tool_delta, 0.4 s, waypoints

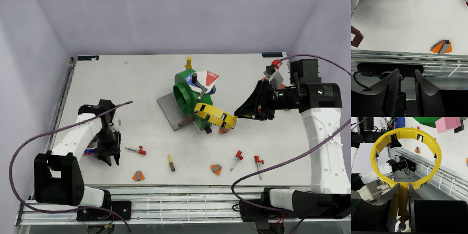R 181 634 388, -75 58 34, 61 79 -1, 12. L -255 883 329, 4 99 -12, 99 -3 11, 24. Camera 971, -2 86 51, 100 2 0

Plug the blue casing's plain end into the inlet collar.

R500500500500500500488 L581459453506509520499
